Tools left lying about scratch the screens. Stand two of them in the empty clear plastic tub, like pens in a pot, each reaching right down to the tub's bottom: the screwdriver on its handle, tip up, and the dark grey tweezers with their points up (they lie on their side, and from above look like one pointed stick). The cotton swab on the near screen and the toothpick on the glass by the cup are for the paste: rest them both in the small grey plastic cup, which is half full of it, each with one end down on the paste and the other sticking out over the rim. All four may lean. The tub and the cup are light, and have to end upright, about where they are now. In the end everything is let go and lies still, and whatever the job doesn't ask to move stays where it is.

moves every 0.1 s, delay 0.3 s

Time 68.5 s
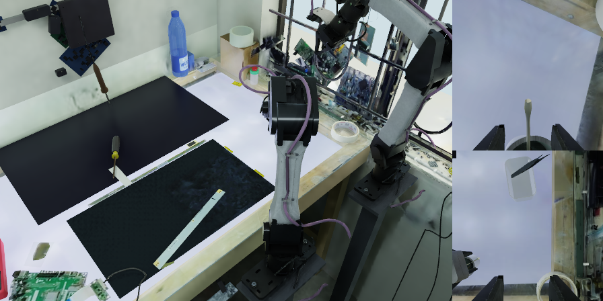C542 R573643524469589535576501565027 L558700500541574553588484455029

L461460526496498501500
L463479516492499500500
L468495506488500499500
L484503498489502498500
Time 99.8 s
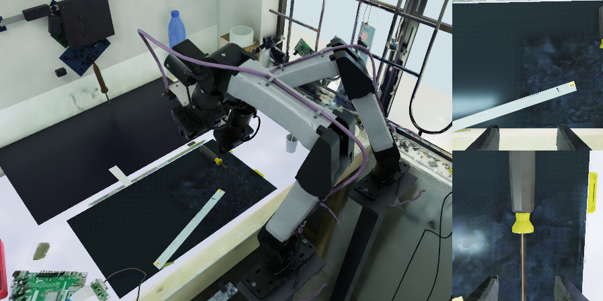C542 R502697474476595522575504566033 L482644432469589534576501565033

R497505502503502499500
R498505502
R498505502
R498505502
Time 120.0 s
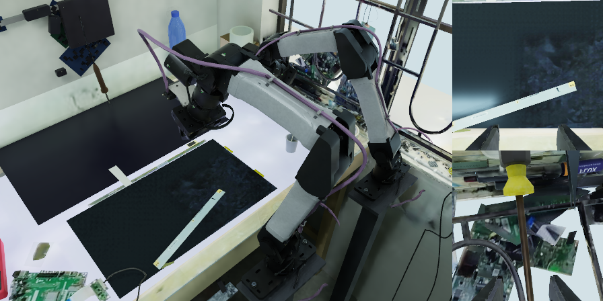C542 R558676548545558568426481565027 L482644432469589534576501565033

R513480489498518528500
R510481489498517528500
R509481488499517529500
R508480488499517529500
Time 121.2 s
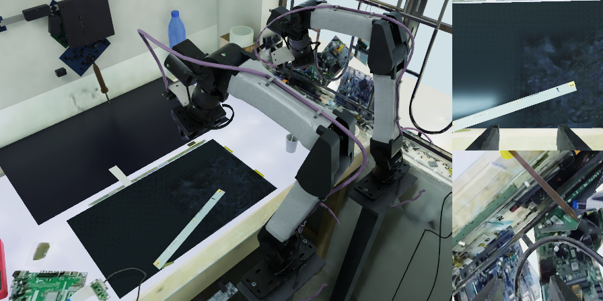C542 R568665541524584548489453587027 L482644432469589534576501565034

R502480483497518528500
R501480482496518528500
R501480481496518528500
R500480481495518528500
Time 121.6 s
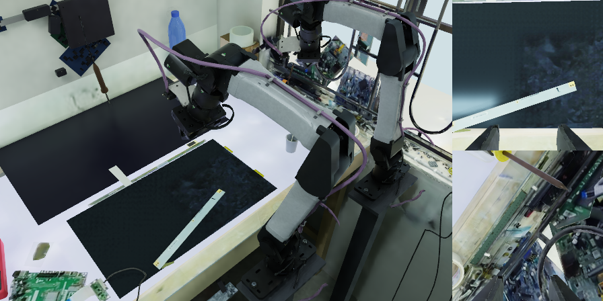C542 R570660538513589544515455588027 L482644432469589534576501565034

R499479480495518528500
R498478480494518528500
R498477479494518528500
R498476479494517528500
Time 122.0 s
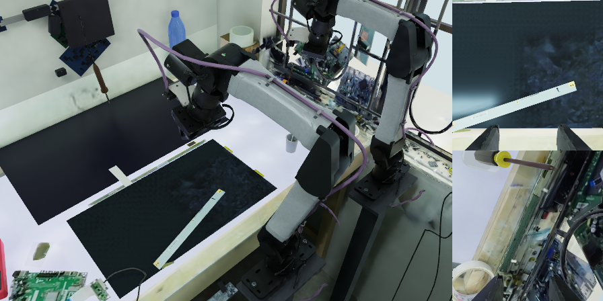C542 R572656535501592540539463584027 L482644432469589534576501565034

R498475479494517528500
R497475478493517529500
R496474477493516529500
R494480481494511522500
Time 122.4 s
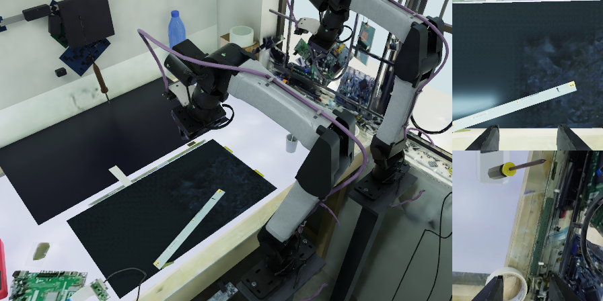C542 R574650531488592537560477576027 L482644432469589534576501565034

R493486486496506516500
R492491491498503511500
R493492494499502508500
R494491495500501507500
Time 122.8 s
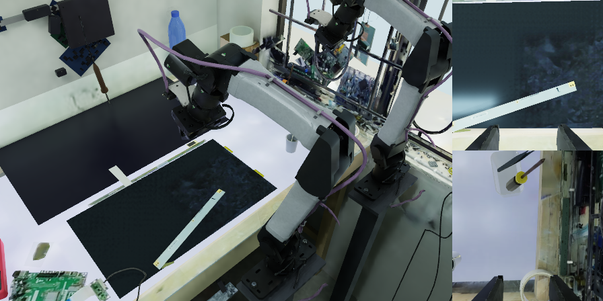C542 R575645527475590535574494567027 L482644432469589534576501565034

R495490495500500507500
R495490495501500507500
R495490495501500507500
R495490496501500506500
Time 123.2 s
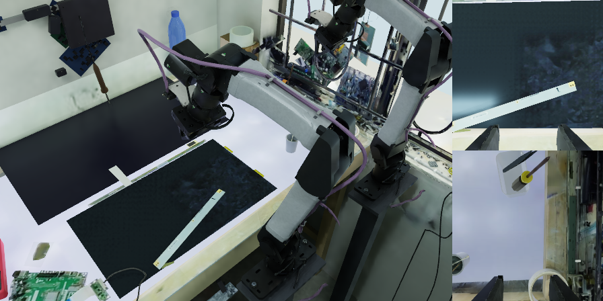C542 R574645526474590534575497566027 L482644432469589534576501565034

R495490496501500506500
R495490496501500506500
R495490496501500506500
R495490496501500507500
R495490496501500506500
R497491498502500505500
R497492499502500504500
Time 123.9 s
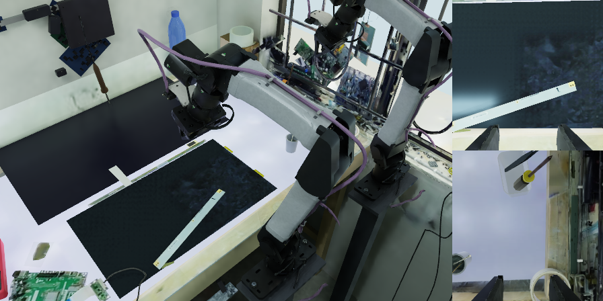C542 R574645525473590533575498566027 L482644432469589534576501565034

R498493499502500503500
R498493500502500503500
R498493500502500503500
R498493500502500503500
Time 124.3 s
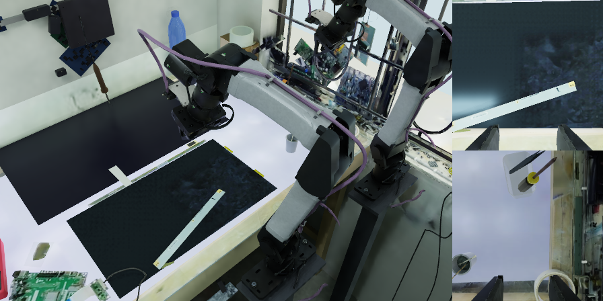C542 R573645525471590533575500566027 L482644432469589534576501565034

R498493500502500503500
R498493500502500503500
R498494500502500503500
R498494500502500503500
R499496501
R499498502
R499499502
R499500502
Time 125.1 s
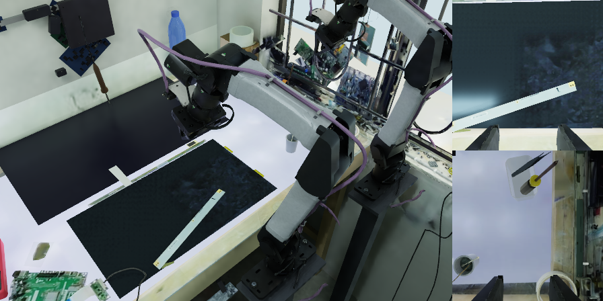C542 R573643524469589534575501566027 L482644432469589534576501565034

R499500502
hold
hold
hold
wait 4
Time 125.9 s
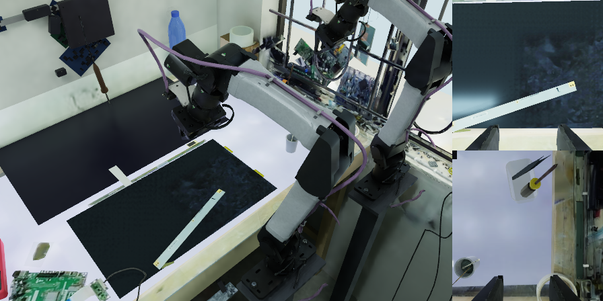C542 R573643525468588535575501566027 L482644432469589534576501565034

hold
hold
hold
hold
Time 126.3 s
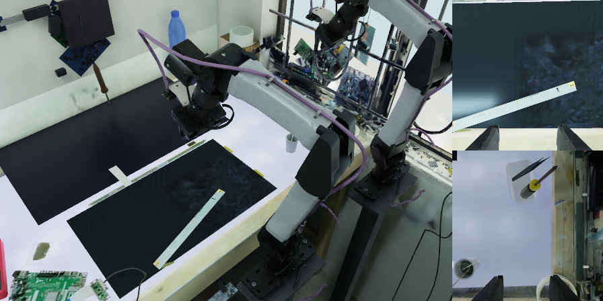C542 R573643525468588535575501566027 L482644432469589534576501565034

done
